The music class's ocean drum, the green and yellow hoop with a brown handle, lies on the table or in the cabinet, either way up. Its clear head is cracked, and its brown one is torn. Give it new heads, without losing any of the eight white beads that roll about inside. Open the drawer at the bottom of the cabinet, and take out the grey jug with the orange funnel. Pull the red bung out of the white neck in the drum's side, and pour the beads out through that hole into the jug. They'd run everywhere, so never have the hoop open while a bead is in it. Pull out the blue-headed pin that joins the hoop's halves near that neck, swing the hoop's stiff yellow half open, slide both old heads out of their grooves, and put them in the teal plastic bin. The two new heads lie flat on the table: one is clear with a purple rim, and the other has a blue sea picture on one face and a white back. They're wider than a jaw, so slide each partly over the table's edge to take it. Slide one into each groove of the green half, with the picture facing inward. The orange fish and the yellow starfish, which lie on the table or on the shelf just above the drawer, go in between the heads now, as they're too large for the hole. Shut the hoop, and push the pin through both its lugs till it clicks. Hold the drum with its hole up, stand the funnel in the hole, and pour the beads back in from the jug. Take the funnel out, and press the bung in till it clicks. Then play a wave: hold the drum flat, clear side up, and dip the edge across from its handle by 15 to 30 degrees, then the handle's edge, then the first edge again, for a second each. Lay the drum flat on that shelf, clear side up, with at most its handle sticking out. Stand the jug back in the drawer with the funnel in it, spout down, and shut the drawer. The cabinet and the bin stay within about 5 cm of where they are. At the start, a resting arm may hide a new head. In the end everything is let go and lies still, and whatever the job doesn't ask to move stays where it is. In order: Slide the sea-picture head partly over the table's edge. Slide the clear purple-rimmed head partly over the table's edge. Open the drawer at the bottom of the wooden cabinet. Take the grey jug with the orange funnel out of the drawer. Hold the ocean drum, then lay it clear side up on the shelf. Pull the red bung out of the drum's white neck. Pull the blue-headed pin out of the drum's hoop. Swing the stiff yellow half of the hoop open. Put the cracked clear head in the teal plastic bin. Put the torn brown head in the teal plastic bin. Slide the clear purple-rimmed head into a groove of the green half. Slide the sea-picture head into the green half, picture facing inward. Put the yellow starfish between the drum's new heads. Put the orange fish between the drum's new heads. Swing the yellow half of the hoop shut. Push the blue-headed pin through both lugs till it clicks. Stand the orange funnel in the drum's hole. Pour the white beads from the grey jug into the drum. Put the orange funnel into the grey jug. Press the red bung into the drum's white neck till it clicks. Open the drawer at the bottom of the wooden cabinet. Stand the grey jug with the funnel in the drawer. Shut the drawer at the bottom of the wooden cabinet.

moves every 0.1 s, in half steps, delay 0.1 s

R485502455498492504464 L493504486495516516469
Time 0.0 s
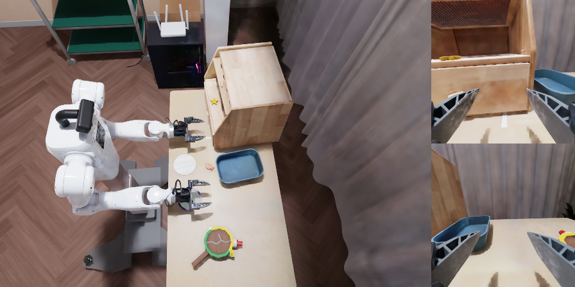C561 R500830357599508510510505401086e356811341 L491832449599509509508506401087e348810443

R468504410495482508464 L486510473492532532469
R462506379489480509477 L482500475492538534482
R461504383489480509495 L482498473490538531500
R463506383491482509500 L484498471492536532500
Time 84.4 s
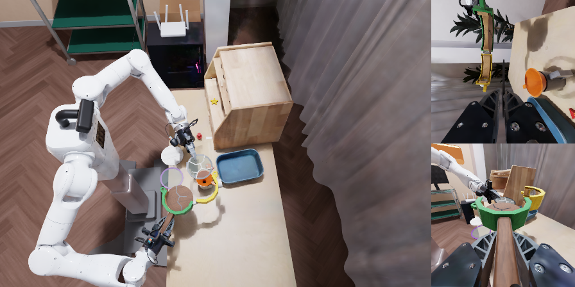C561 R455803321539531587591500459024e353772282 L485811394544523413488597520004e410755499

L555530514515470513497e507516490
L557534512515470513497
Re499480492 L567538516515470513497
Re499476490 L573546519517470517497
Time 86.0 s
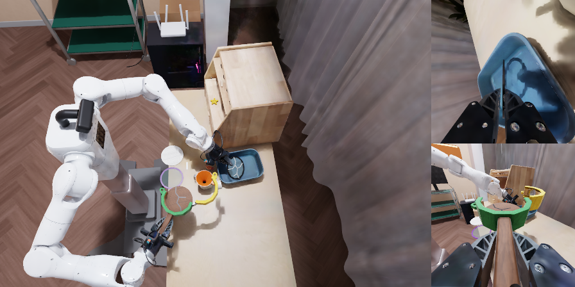C561 R455803321539532587591500459024e352766280 L527840400568567469439574527004e431765470

L502496496
L502496496
L500498496
hold
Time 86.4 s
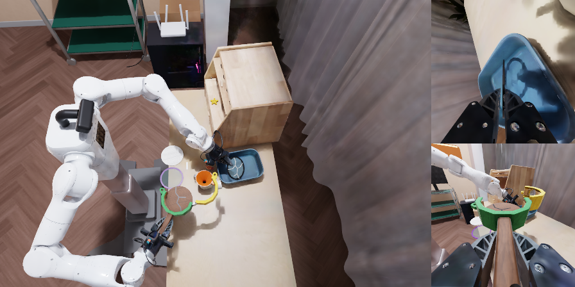C561 R455803321539532587591500459024e352766280 L527840400568566468440575528004e431765469

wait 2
L500498498500500500519
L500498500500500500519
L500500500500500500514
hold
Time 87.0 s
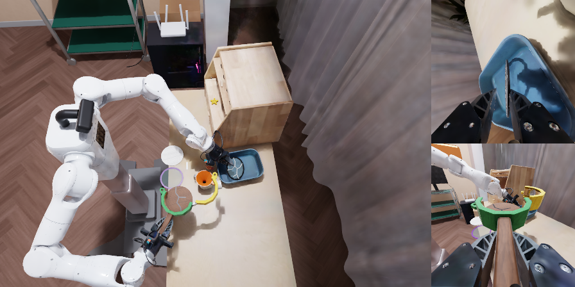C561 R455803321539532587591500459024e352766280 L527839399568566468440575528021e431764470

hold
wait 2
L479482511
L459462519498502500500
L437450514491516491500
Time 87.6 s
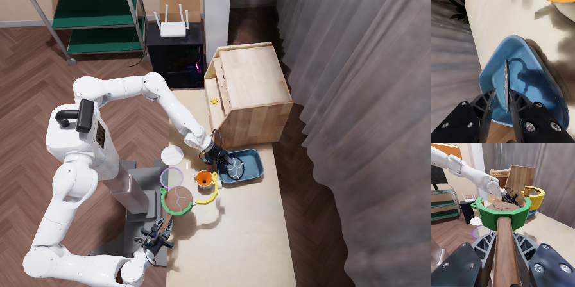C561 R455803321539532587591500459024e352766280 L524836402568566468440575527021e428763476

L424450503483528483500
L416460501479536481500
L414468498477540479500
Re500486494 L414470500477542477500
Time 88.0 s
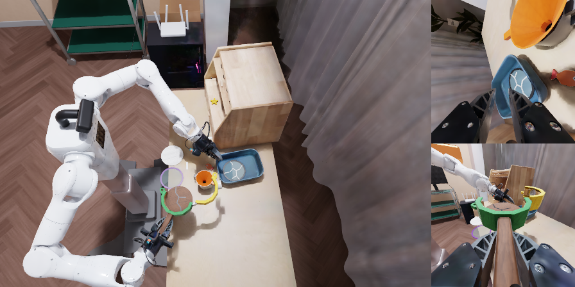C561 R455803321539532587591500459024e353766280 L509825402566548443460587528021e418760491

Re500484494 L414470498477542479500
R514512535498494500490 L416470491477542481500
R530520570496488500490 L419470487479542481500e465512522
R530522590496482502490 L419472479481544483500e477516511
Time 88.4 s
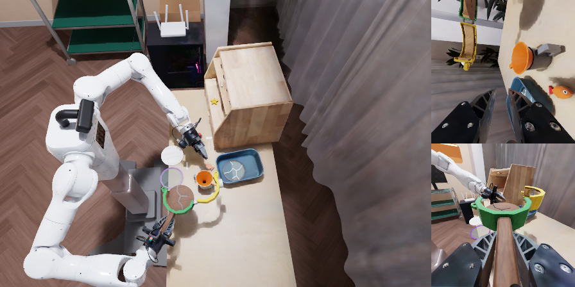C561 R458805328536533587592499462024e358763278 L490818399549527417484596522021e409760499

R530524588496482502490 L426468473479544485500
R531524586496482502490 L426468463479544485500
R531526586496482504490 L424472459481544485500
R515520549498490504490 L455488477490526493500
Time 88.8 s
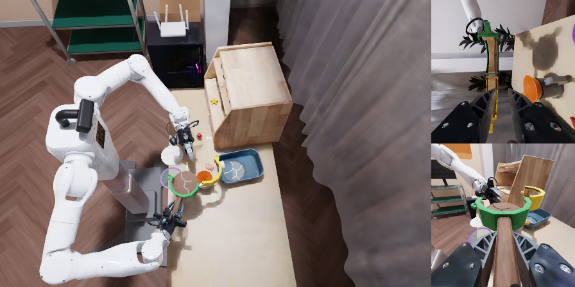C561 R466809346525535590596499473024e373756273 L473810392520508402502600508021e408762499

R497514510498496504490 L492502497
R498506500 L502504502
hold
hold
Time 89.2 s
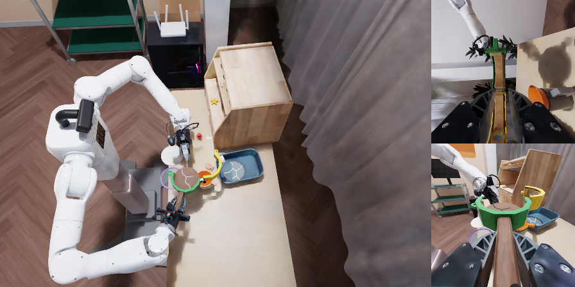C561 R466811347523536590597500475024e381750272 L472810391517507402502600507021e409763498

hold
hold
hold
L497504484
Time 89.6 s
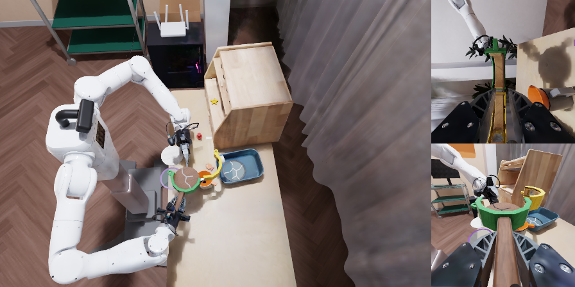C561 R466811347523536590597500475024e381750272 L472810391517507402502600508021e410763497

L494506466
L487504455
L485502455
L486502461
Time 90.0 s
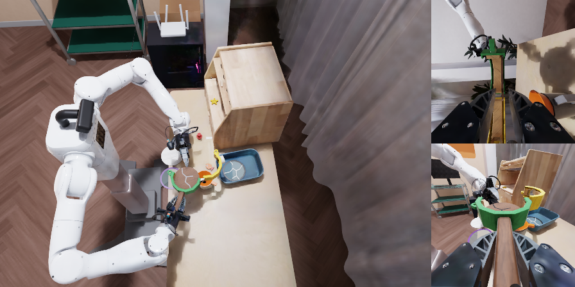C561 R466811347523536590597500475024e381750272 L471812384517508402502600508021e411765495

L488500465
L492500475
L493498482
L499498490
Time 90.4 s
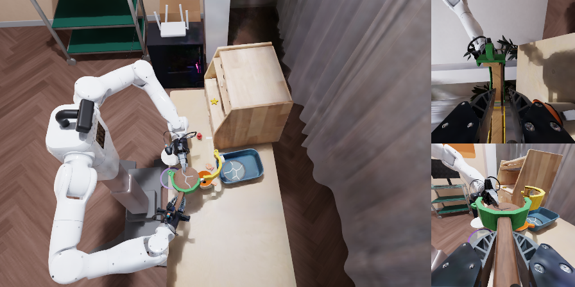C561 R466811347523536590597500475024e381750272 L470812378517508402502600508021e413766493

L498498496
hold
hold
L500498498498500500479
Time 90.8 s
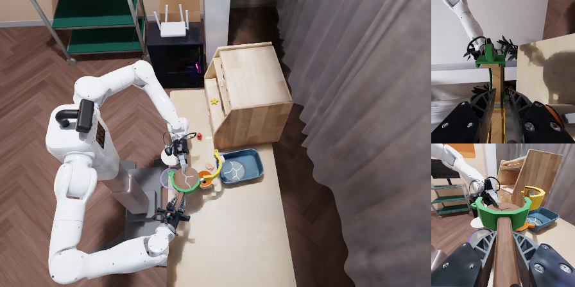C561 R466811347523536590597500475024e381750272 L469812378517508402502600508021e413766493

L500498498498500500479
L500498500498500500491
hold
hold
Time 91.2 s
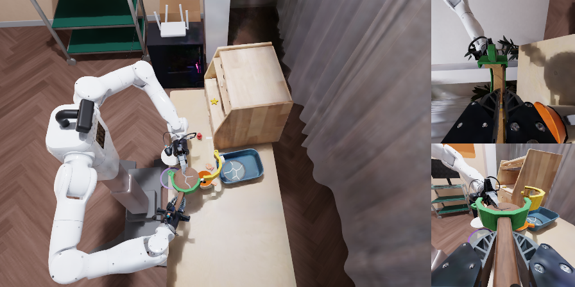C561 R466811347523536590597500475024e380750272 L469812378517506402502600507003e413767493

hold
R498500494 L502500504
R497500488 L502500506
R495502478 L505500512
R496502474 L505500516
R494502466 L509498523
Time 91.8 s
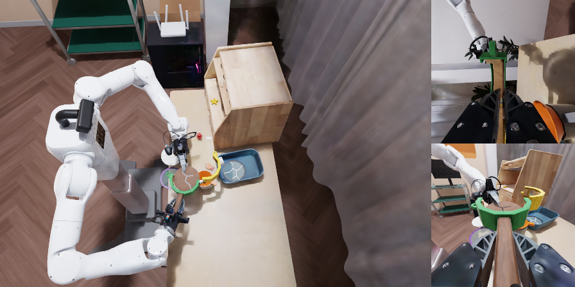C561 R465811344523536590597500475024e378753272 L470812380517506402502600507003e412766494

R493502459 L508496527
R491504451 L510496531
R489506447 L508496533
R484498461500516498490 L524504528508486505497
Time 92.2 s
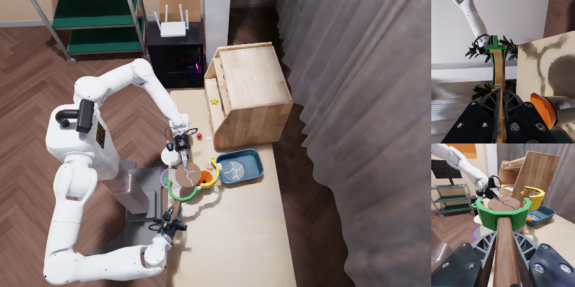C561 R462812335523536591597500476024e370758274 L471811386517506402502600507003e410765496

R479488479500530498490 L541512523513470511497
R471480488502536498490 L541508517513466511497
R471478488502534498490 L539506515513468511497
R469480488502534498490 L543508515513468511497
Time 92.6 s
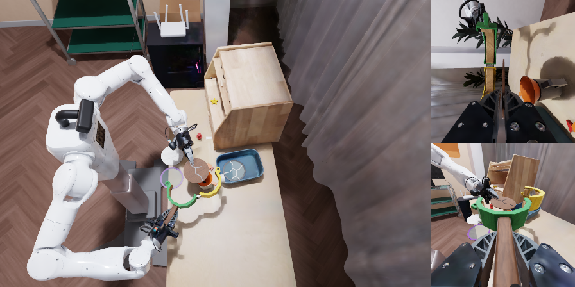C561 R457809331544535583588500453024e352765280 L481816391539520410490598518003e408763499

R469482490502534498490 L547510515513468511497
R480488495502520500490 L553514517513468513497
R492496499 L559516518515468513497e509512489
L569524518515470515497e519516479
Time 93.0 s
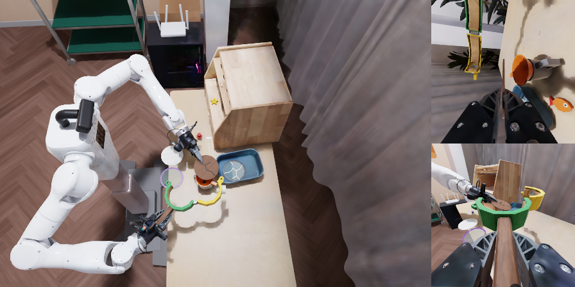C561 R454807330556534576580500441024e339766287 L493820397557535426476594526003e409763497

L579530521513470517497
L589534524517470517497
L591534520517470517497
L586528507517470517497
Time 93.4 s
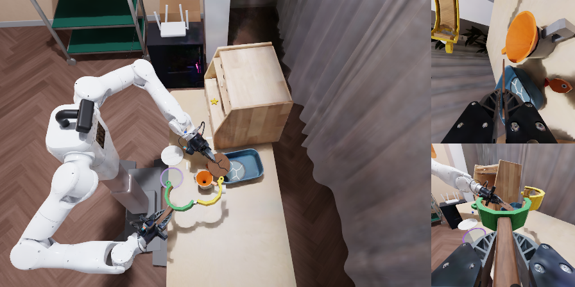C561 R454807330556534576580500440024e339766287 L510828401566551445457586529003e417765490

L580528501517470517497
L573524491515472515497
L567530488515474515497
L545532489507486508497
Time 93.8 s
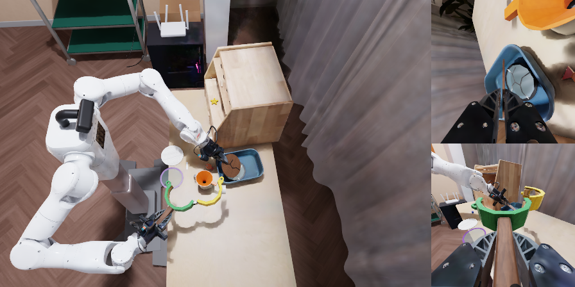C561 R454807330556534576580500440024e339766287 L524835400567565466441576528003e426767477

L526534496502494502497e508524462
L510526503e499520484
L500506496
L500496496
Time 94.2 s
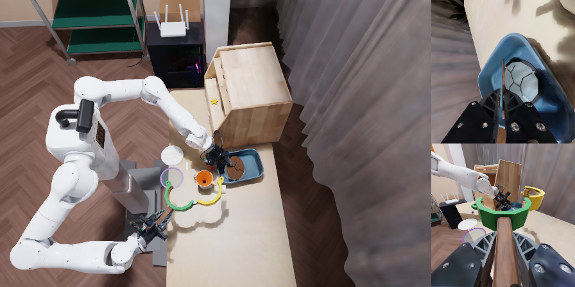C561 R454807330556534576580500440024e339766287 L527840400568566469439575527003e429770470

L500498496
L500498496
L500496496
L500498496
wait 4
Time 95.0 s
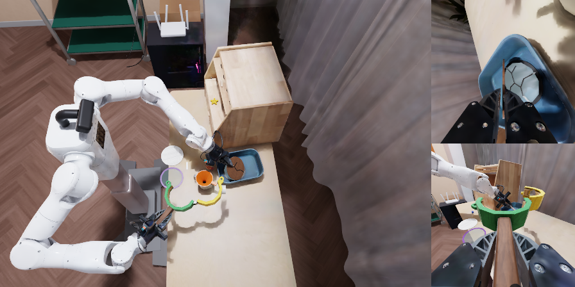C561 R454807330556534576580500440024e339766287 L527840400568566468440575527003e429770470

L500498500500500500519
L500498500500500500519
L500500500500500500514
hold
hold
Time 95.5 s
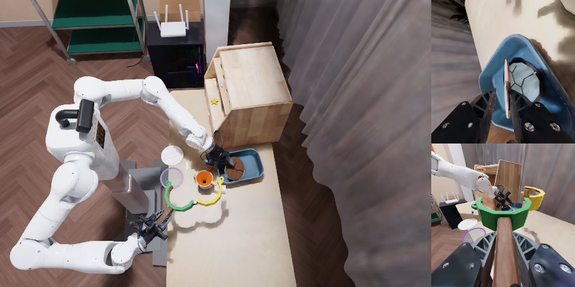C561 R454807330556534576580500440024e339766287 L527839400568566468440575527021e429769470

hold
hold
L477482509
L457462519
L431462516493506490500
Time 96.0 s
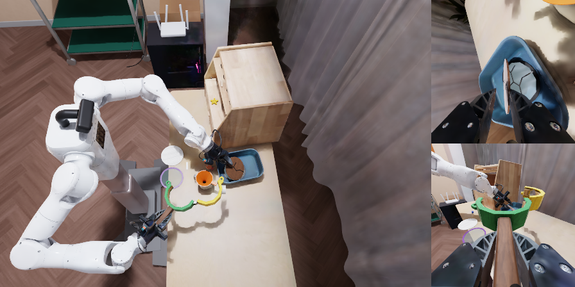C561 R454807330556534576580500440024e339766287 L524837401568567469439575527021e427769474

L411474506487510479500
L392500503485510477500
L388506497484512473500
L384514497484512475500
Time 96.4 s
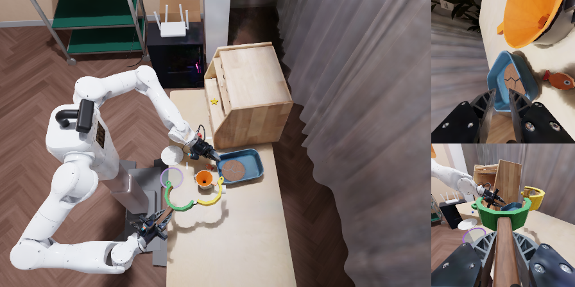C561 R454807330556534576580500440024e339766287 L505832404577548458457587522021e413771489

L386514497485510479500
L388514493489506481500e430530530
L388518491491504483500e434532522
L390516489489504487500
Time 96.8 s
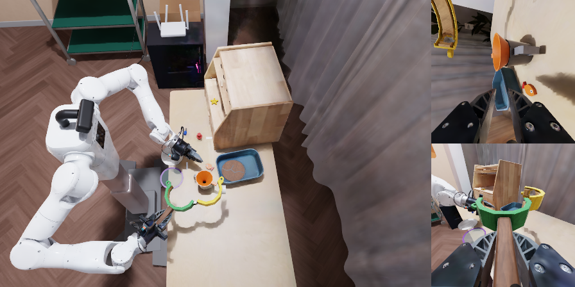C561 R454807329556534576580500440024e339766287 L482835403581532450472595516021e400777497

L392516489493502488500
L390520489493502488500
L387522487493502490500
L390528491493502490500
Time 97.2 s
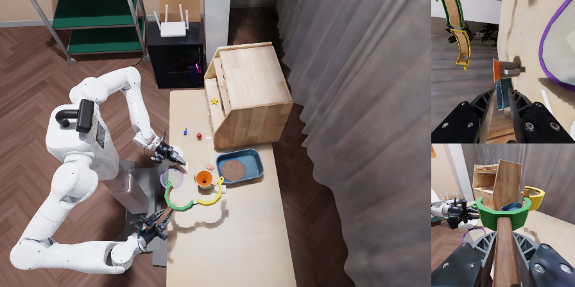C561 R454807330556534576580500440024e340766286 L461838401583520448483598511021e389782497

L393530487493502488500
R526502536498478500490 L398544493493500486500e439546478
R550506571498458500490 L400552494491500485500e434550472
R560502590498448500490 L406560500491498485500
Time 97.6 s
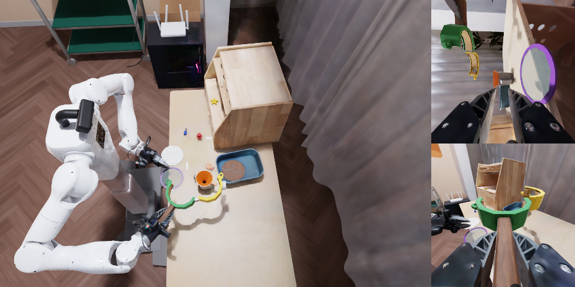C561 R458807337544534583588500453024e351763281 L439844398584507446494600503021e379790494

R559508586498448502490 L410560498491500483500
R535508546498470502490 L448542501497500492500
R510514503494494502490e532484496 L486520505
R498506498e494510502 L504500502
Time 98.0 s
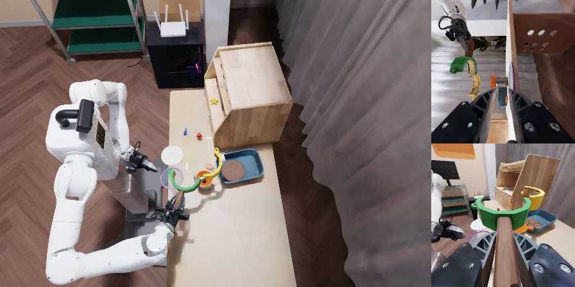C561 R466809348525536590596500473024e377754273 L428852398584499446500600499021e372797488

hold
hold
hold
hold
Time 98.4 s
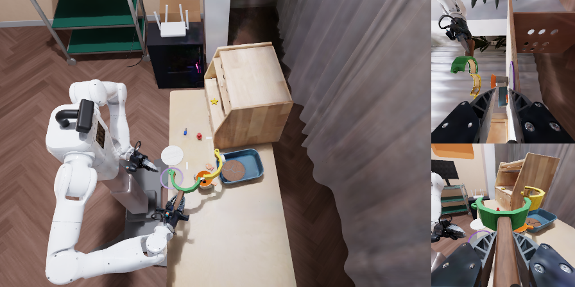C561 R466808348525535590596500473024e376755273 L428852398584499446501600499021e372797487

L504516498
L508534497
L519532491
L529522486
L537510482
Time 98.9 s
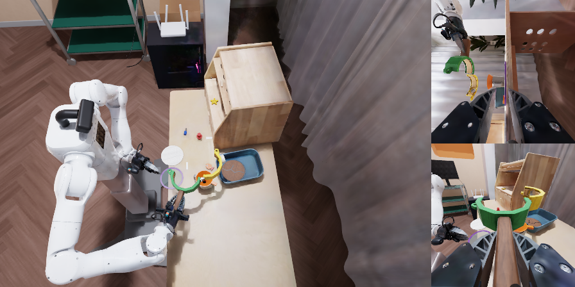C561 R466808348525535590596500473024e376755273 L431857396584499446501600499021e373800484

L537504480
L529500486
L519500489
L508502497
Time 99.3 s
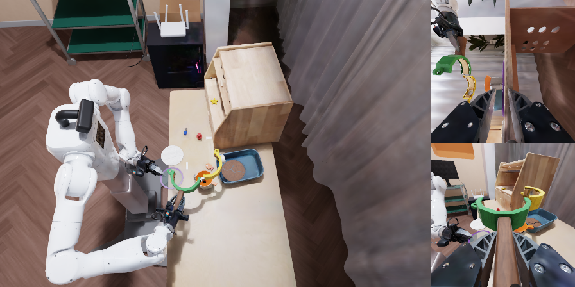C561 R466808348525535590596500473024e376755273 L437857393584499446501600499021e376801481

hold
hold
hold
L502502500502500502479
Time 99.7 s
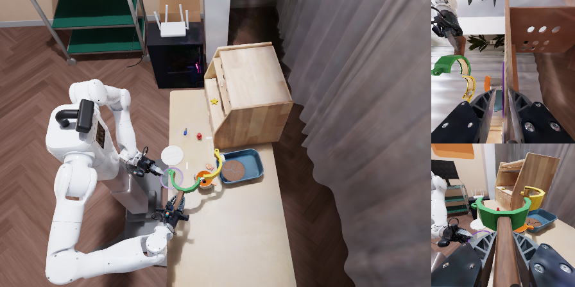C561 R466808348525535590596500473024e376755273 L438857393584499446501600499021e376801481

L502500500502500500479
L500498500500500500491
hold
hold
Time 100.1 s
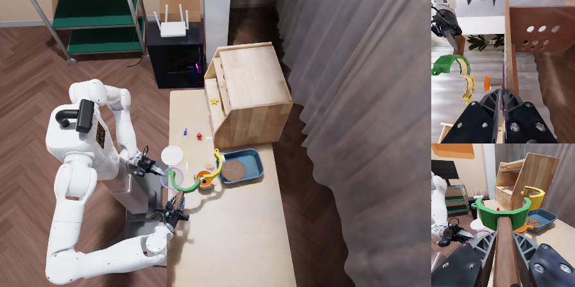C561 R466808348525535590596500473024e376755273 L438857393584499446501600500004e376801482

hold
L498472502500502500497
L498444504498504500497
L519408513492512499497
L539394523490520501497
L552388529490524499497
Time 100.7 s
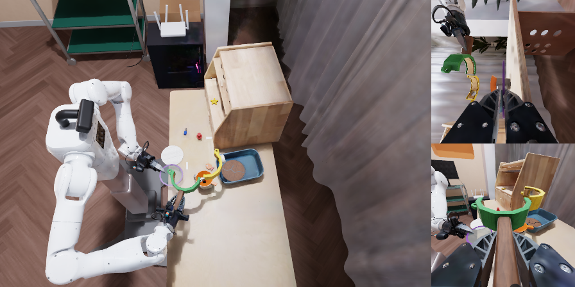C561 R466808348525535590596500473024e376755273 L441844397580500440498600497004e379791492

L548388525488524499497
L548388527488524499497
L550388529488522499497
L552388531490522499497e489430539
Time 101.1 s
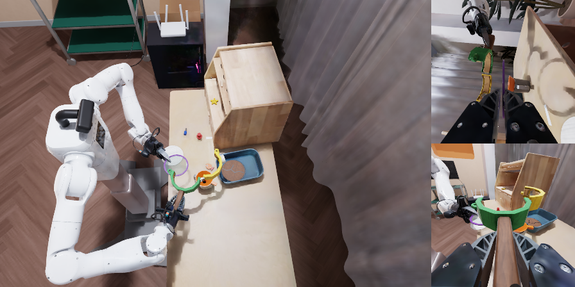C561 R466808348525535590596500473024e376755273 L451823403568496427495599490004e382775504

L550390529490524499497e486438531
L558388528490526497497
L561390524494528496497
L568424500509540489497
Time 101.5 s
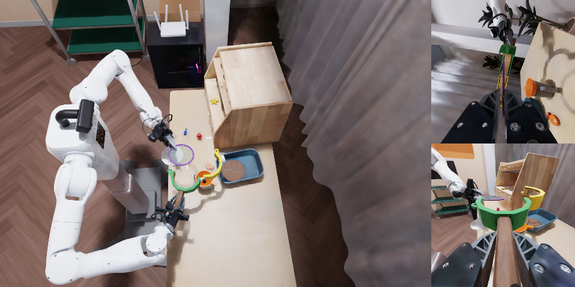C561 R466808348525535590596500473024e376755273 L461802408552492415490598485004e384764508

L576456479523552481497
L567488454527548478497
L554506441525540480497
L520510435515522491497
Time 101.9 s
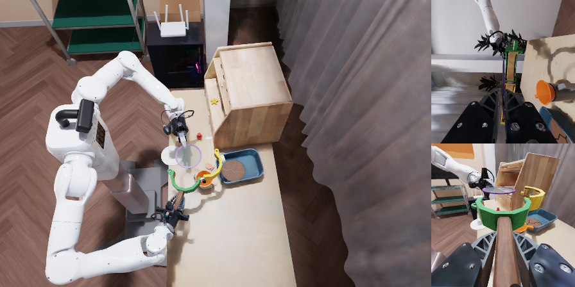C561 R466808348525535590596500473024e376755273 L471798401521502402498600502004e395765505

L504500442504504494497
L490500463
L493496486
hold
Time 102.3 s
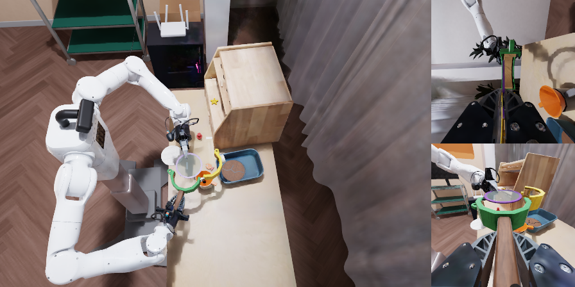C561 R466808348525535590596500473024e376755273 L472800391516506401502600506004e402767500

hold
L499496492
L499496488
L497494486498500502497
L497494484
